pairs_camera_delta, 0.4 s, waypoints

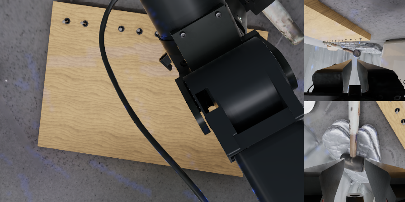R 85 -132 528, 17 -57 81, -68 53 51, 31. L -250 -9 610, 76 -54 35, -60 -79 10, 9. Camera 708, -5 14 -99

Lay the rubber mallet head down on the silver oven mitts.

R: position x=+2 y=-4 z=-12 rotation rx=+2.1 ry=+0.2 rz=+0.4 grip=+1 | L: position x=+0 y=+0 z=+0 rotation rx=-0.2 ry=+0.0 rz=+0.1 grip=-1
